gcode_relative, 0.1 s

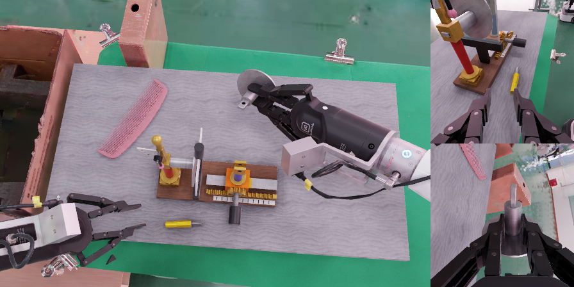R 577 -41 304, 51 80 -32, 45 7 89, 20. L 353 152 237, 35 -80 -49, -93 -36 -7, 31. Camera 232 3 990, 34 3 -94, 8 -100 0

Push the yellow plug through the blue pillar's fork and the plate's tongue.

T1 G91 G1 X-3.4 Y0.5 Z1.1 A-2.9 B-1.8 C2.3 S0.0
T2 G91 G1 X-1.8 Y-7.1 Z-5.3 A2.1 B2.1 C-2.6 S31.0
